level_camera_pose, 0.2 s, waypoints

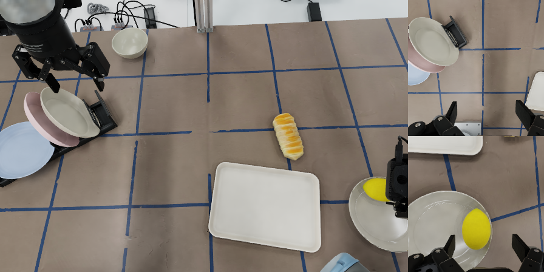R 448 686 169, 4 96 26, 19 -26 95, 88. L -273 436 313, -2 99 -11, 100 2 2, 88. Camera 785, -4 91 42, 100 4 0
R612671292504596526519474595088 L432609328498599489600502502088

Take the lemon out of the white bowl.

R614676291504596527514473595088
